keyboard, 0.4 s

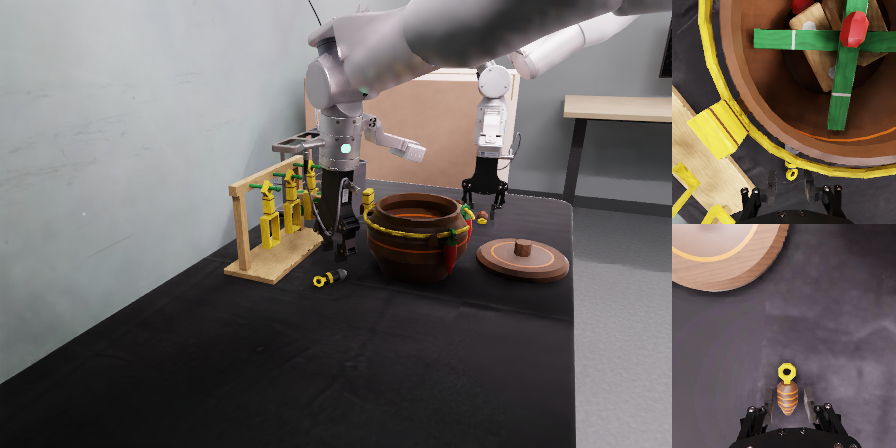R 296 342 930, -5 99 -17, -96 0 28, 33. L -8 304 673, -7 99 11, 56 13 -82, 30. Camera 364, -1 37 93, 100 2 0

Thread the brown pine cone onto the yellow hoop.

R> f6 s1 x33
